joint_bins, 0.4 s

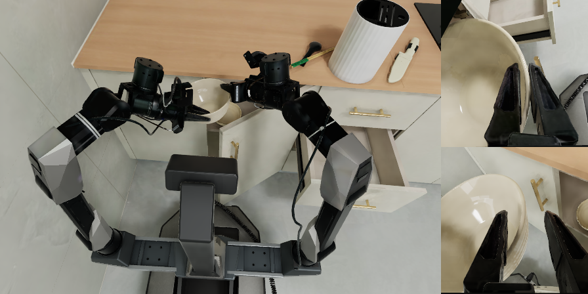R joints 34 103 -107 29 12 14, 357 -47 281, 60 69 -40, 61 -72 -33, 36. L joints -37 101 -103 37 -37 41, 252 10 269, 16 -88 -45, -95 -2 -30, 10. Camera -172 -39 797, 53 1 -85, 5 -100 2

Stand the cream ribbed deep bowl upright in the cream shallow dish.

127 128 125 130 129 127 88 129 129 127 129 128 128 0
